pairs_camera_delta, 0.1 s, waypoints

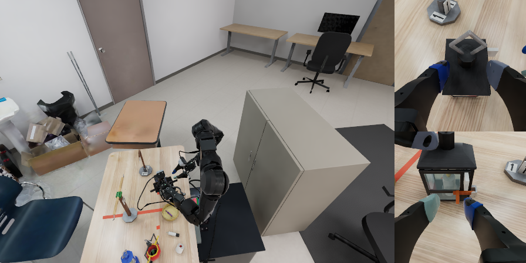R -155 292 1220, -86 50 -9, -43 -63 65, 31. L -227 307 1151, -39 -10 92, 89 -30 34, 43. Camera 1116, 0 -75 -66

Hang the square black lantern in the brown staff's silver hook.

R: position x=-42 y=-10 z=-46 rotation rx=-5.2 ry=-5.0 rz=+3.4 grip=+12 | L: position x=+40 y=+15 z=-93 rotation rx=-3.9 ry=-10.7 rz=-9.2 grip=+1
